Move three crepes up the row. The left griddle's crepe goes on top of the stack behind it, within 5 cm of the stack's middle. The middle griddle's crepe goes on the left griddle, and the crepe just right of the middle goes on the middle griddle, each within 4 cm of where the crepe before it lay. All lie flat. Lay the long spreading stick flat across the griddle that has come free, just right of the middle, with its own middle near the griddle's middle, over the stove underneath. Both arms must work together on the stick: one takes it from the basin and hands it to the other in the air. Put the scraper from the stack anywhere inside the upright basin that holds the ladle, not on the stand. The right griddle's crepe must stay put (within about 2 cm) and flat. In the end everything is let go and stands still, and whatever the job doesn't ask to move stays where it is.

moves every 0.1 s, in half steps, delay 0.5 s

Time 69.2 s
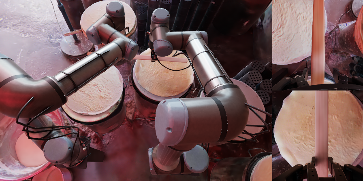C567 R525713390500600500494500400032 L477707394500600500503500600062

L482488511
L492496506
L495500503
hold
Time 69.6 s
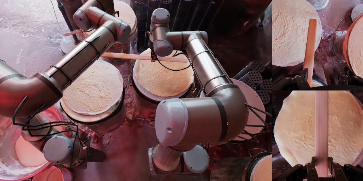C567 R525713390500600500494500400032 L465693403500600500493500600062

hold
hold
hold
hold
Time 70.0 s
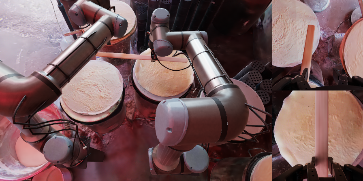C567 R525713390500600500494500400032 L463691404500600500491500600062

hold
R510500501500502500490
R540500500500510500490
R585500497500522500490
R639502491500536500490
R693506479498550499490
R741508461498562499490
R699508462498552499490
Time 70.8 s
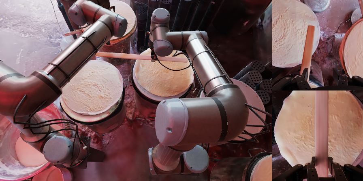C567 R526713390500600500493500400032 L463691405500600500491500600062

R724510441500560500490
R745512414500570500490
R698512424500558500490
R722516396500568500490
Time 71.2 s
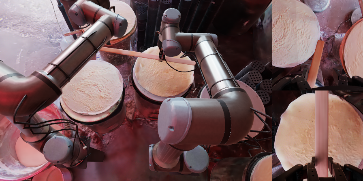C567 R544713389500600500477500403032 L463691404500600500491500600062

R735520366500578500490
R687518385500564500490
R701522354500574500490
R700526326500582500490
